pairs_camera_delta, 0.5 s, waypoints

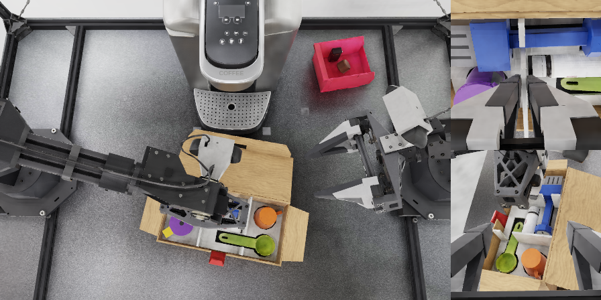R 143 37 546, -90 28 33, -8 -86 51, 61. L -42 125 692, -6 27 96, 98 20 0, 4. Camera 815, -2 -27 -96

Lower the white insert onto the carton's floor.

R: position x=+0 y=+0 z=+0 grip=+1 | L: position x=-5 y=+4 z=+5 rotation rx=+0.6 ry=+4.0 rz=-1.3 grip=-4
